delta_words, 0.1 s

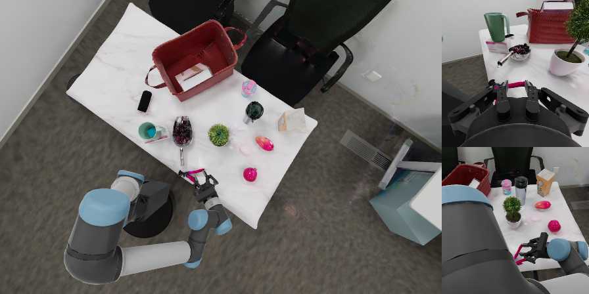R -99 1073 -102, -41 57 71, 87 0 50, 40. Camera 1154, 1 100 4, 100 -1 0

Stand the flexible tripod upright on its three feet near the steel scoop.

R right 0 tipaway 0 open 1
